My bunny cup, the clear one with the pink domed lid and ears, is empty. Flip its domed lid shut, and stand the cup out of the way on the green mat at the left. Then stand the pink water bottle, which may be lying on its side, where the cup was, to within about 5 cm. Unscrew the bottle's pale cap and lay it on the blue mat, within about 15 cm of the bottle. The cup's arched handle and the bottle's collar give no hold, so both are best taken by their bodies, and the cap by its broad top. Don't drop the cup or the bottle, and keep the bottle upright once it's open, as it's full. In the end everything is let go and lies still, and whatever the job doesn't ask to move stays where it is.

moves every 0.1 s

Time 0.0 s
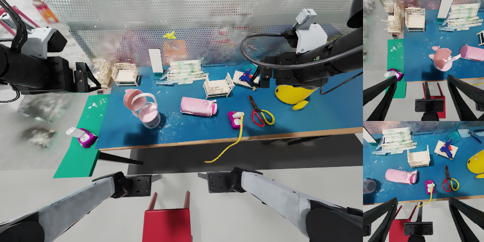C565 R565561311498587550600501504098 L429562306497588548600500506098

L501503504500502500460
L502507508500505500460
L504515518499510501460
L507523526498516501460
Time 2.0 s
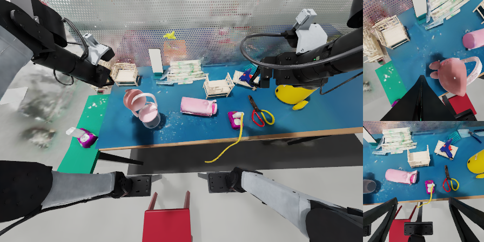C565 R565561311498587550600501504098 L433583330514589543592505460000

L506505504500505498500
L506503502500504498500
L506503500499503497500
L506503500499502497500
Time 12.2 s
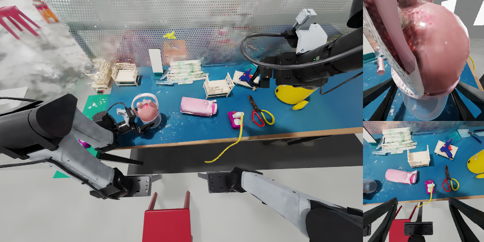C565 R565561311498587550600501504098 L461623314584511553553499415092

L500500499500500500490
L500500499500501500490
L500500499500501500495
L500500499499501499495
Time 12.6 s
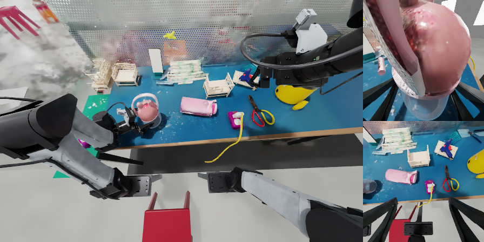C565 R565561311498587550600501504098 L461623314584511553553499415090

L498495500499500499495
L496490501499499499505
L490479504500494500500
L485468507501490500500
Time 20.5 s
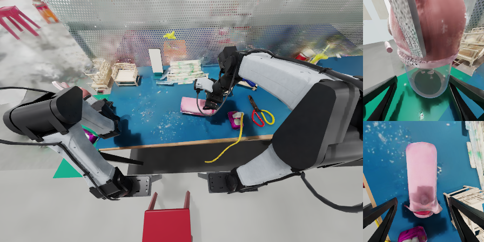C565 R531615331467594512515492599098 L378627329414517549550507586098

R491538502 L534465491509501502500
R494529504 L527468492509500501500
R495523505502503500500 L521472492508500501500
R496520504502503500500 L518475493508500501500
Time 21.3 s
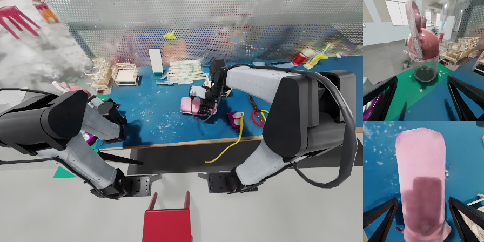C565 R527626332467594513516492598098 L390618323414513549550505587098

R499514499 L507488500505501499500
R499516497 L508487501505501499500
R499517496 L509486502505502499500
R500514496 L507487503505502500500
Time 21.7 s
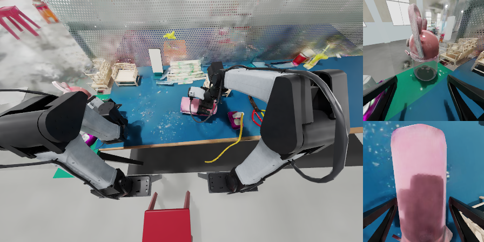C565 R526629333467594514516491598098 L391617322413513548549504587098

R500512496 L505490503504502500500
R500512496 L504491504504502500500
R501511495 L504490504504502500500
R502510495 L504490504504502500500
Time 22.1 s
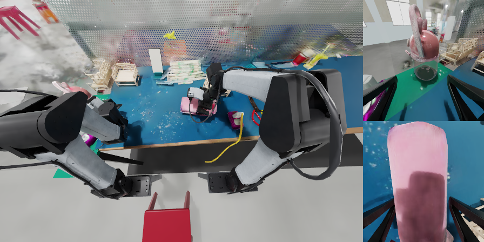C565 R525630334467593514516491598098 L392617322413513548549504587098

R503509495 L504490504504502500500
R503508495 L504491504504502499500
R503508494 L503494503503501499500
R503508494 L502498502
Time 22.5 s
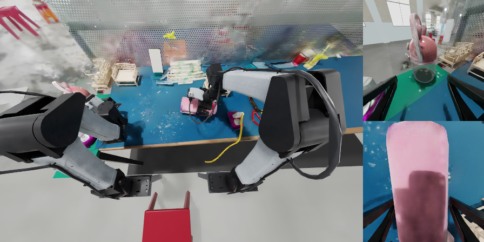C565 R525631333467594514517491598098 L393614322414511550550501587098

R503506495 L501501502
R502503498 L500502501
hold
hold
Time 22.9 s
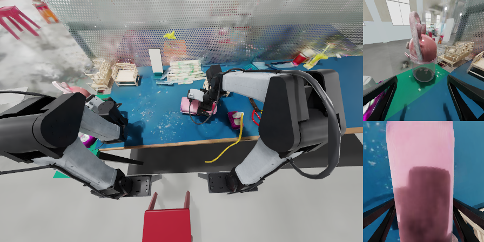C565 R526632332468594513517492598098 L393615322414512550550501587098

hold
hold
hold
R500500500499500500460
R500501500499500500460
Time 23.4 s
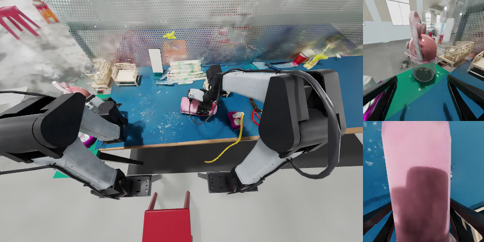C565 R526632333468594515517491598086 L393615322414512550550501587098

R500501498499500500460
R500501498499500500460
R500501498499500500460
R498496497 L500499501501500500490
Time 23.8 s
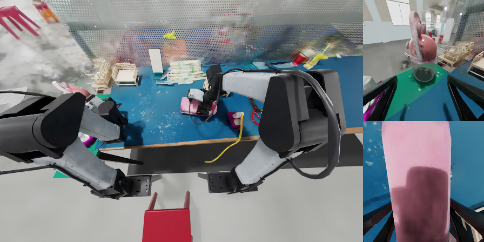C565 R526632333468594514517491598086 L393615323414512550550501587095

R497491497499499501490 L500499501501500500490
R494481496497501502490 L500499500501500500495
R490471495495503503490
R486464496494509507490
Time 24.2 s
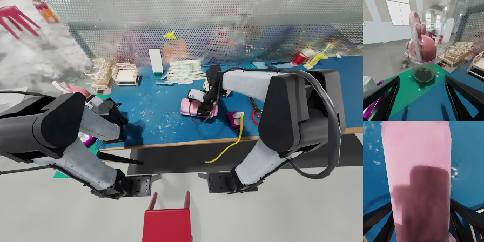C565 R526631330469595508520498598086 L393615323414512550550501587088

R482459503495514510490
R479457508496518513490
R477455509495521515490
R474456508494521516490
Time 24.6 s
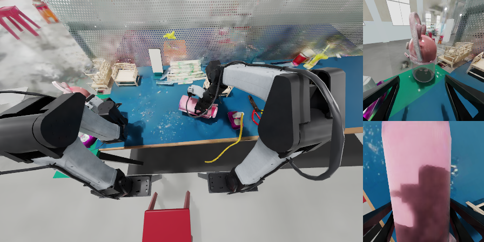C565 R524626329467594503537510592086 L393614323414512550550501587088

R472457506493522517490
R470458505492521517490
R469458505492521517490
R467459504491521517490 L500501500499500500500
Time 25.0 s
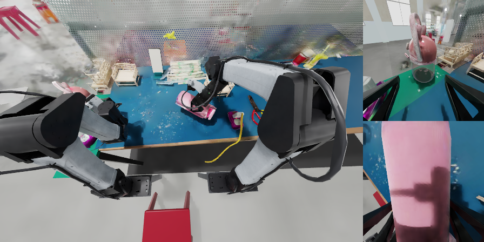C565 R519621327460592499556525579085 L393614323414511550550500587088

R466461504490521518490 L501500500498501501500
R466463504489520517490 L504495499494503501500
R465464504488520517490 L507490499490505501500
R464466504488519517490 L512483498484509501500
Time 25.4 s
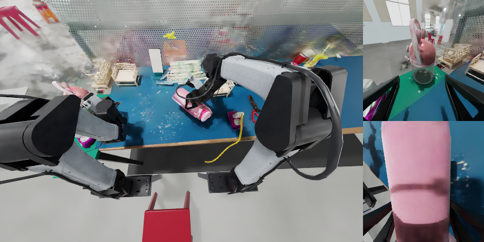C565 R514617326453588495569541560085 L393610323415511551552501586088

R463466503488519517490 L516483498478512501500
R463467502487518516490 L520489496472515501500
R463467502486518516490 L521496496467516501500
R462467503486517516490 L522500496464517501500
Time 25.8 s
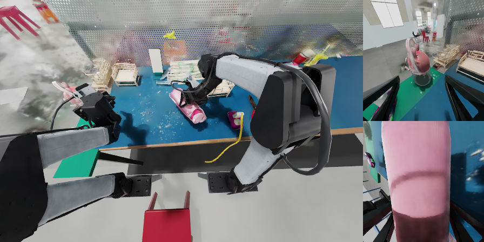C565 R507616324446584489576554536085 L398599322421517559562514577088

R463468503485517516490 L522500498464517501500
R462468502485517515490 L523498497465518501500
R462469502484516515490 L524498496466518501500
R462469501484516514490 L526499494466519501500
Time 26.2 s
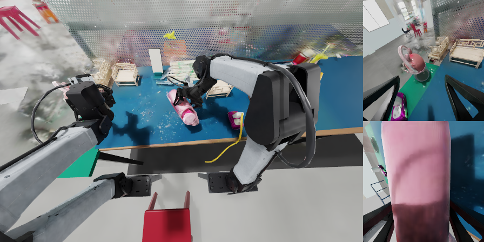C565 R500616322440578483578561509085 L405592323432532566573532561088

R462469502483515515490 L526497493467519501500
R463469501483515514490 L527496491468519501500
R463468502483515514490 L527495490469520501500
R463468501482514513490 L528496489470520501500
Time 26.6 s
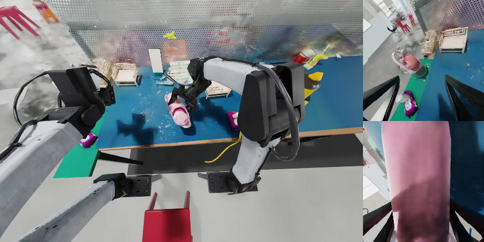C565 R493616320436573476577562482085 L412586323443547568581544538088

R462467502482513513490 L528495488471520501500
R462467502482513513490 L530495487472521500500
R463467500481513513490 L530494487473521500500
R464467499480512512490 L531497487473522500500
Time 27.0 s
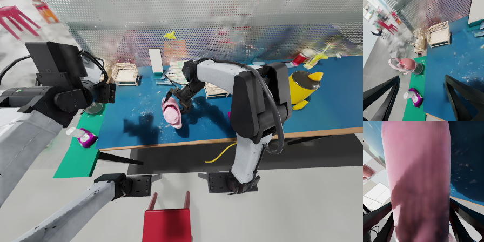C565 R486616318432567470572555457085 L421579322456560567586549512088

R463466501480512512490 L531501487473522500500
R463466502480511511490 L532503486473522500500
R464467499478510511490 L532502485474522499500
R465468497477510510490 L533501485475523499500
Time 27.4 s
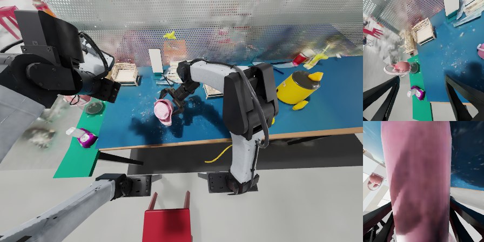C565 R480615318428561467566545440086 L429576321468572562586550487088

R466470494475509509490 L533501484476523499500
R467471493474509508490 L534503484476523499500
R467472492474508507490 L534504484476523498500
R468473492473507506490 L534506483476523498500
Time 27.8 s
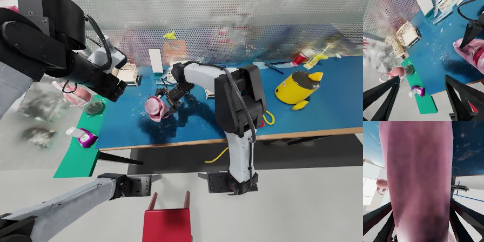C565 R473614317424552461558528424086 L439573319481582554581544461088

R468473492473507505490 L534506482477523498500
R469473491475505505490 L534507481478523498500
R472473490478504505490 L531507482479521497500
R475472492483502506490 L524507483482517498500
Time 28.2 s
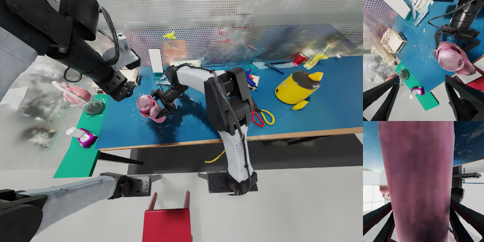C565 R465614315423545455553505415086 L450573317494591541570533436088

R480471494488501507490 L520507484484515498500
R484471496492500508490 L518507485486513498500
R486471496494500509490 L516505487487512498500
R487471496496499509490 L514505489489510498500
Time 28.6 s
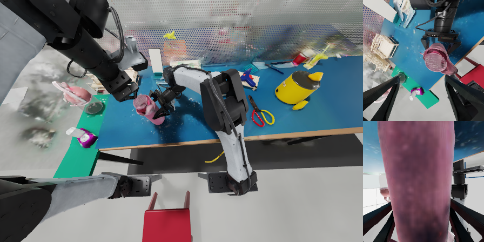C565 R463614314423543453551498414086 L455573316499594533564526427088

R486471496497499509490 L513505489489509499500
R487471497498498510490 L513505489490509499500
R488471497498498510490 L513504490490509499500
R490471498499499510490 L510504490491508498500
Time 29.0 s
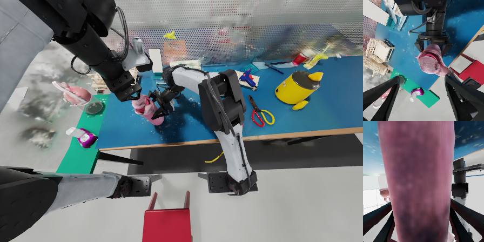C565 R462614314424543452551495414086 L458574315502596528558522422088

R491471497499499510490 L507504491492506499500
R491471497499499510490 L505504491493504499500
R491471497500499511490 L504504492494503500500
R491471498499499510490 L503504492494503500500
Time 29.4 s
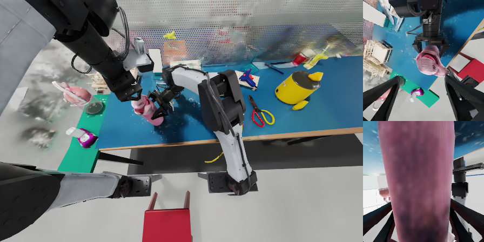C565 R461614314424542451552495415086 L459574314504597526556519420088

R493473499500499510490 L503504493495502500500
R495476501501500508490 L502504493495502500500
R498482500500500506490 L502503495496502499500
R499487500501500504490 L501502496497501499500
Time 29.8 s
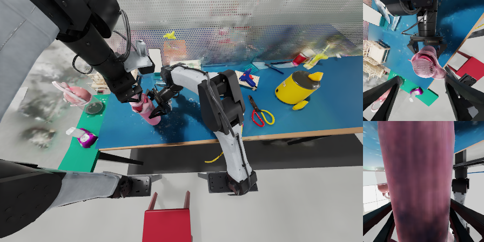C565 R459610313421536450552497415085 L460575313504597522555516418088

R500489500502500503490 L501501498
R500491501
R501493501
R501498501
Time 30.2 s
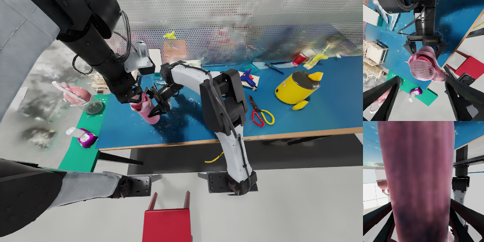C565 R459607313420535450553499415085 L460575312505598521555515418088

R501502501
R501504501
R501504501
R500504501
R500504500
R500504500
R501504500
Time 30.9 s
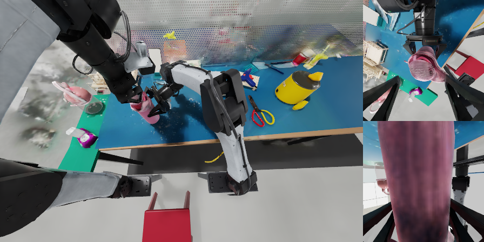C565 R459606313420535451553500415085 L460575312505598521555515418088

R501504500
R500504500
R500506499 L500500500501518504500
R501508500 L500500500502535508500
R501514500499500501490 L500500500503555513500
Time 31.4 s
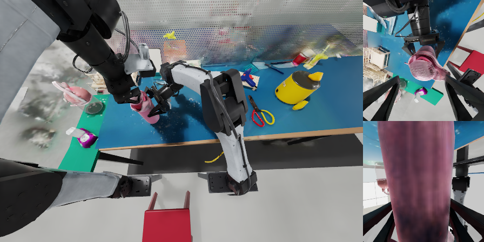C565 R459607313420535451553500415085 L460575312505598521538517409088

R501519500498500502490 L500499500504568515500
R500523499498500503490 L499500501504567515500
R499524499497500503490 L499500501503561514500
R499524500497500503490 L500504501501544510500
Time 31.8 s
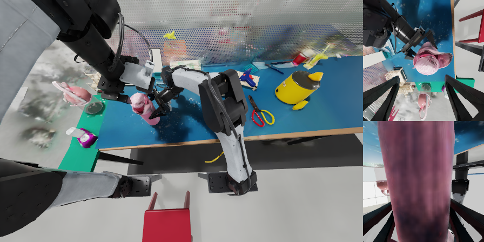C565 R459611313420534451553502415085 L460575312505598521478522405088

R499524501497500503490 L499508501498529507500
R499523500496500502490 L498519502493521506500
R500522500496500501490 L498528502489518506500
R500520500495500500490 L498524500490513504500
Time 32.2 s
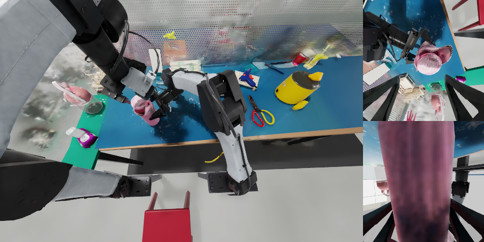C565 R459613313419533451553504415085 L460580314504599515456515411088

R500516499495500500490 L497524498490511504500
R501515499495500500490 L496522495491510503500
R501514499495500500490 L496523494490510503500
R501514499495500500490 L496520495491507503500
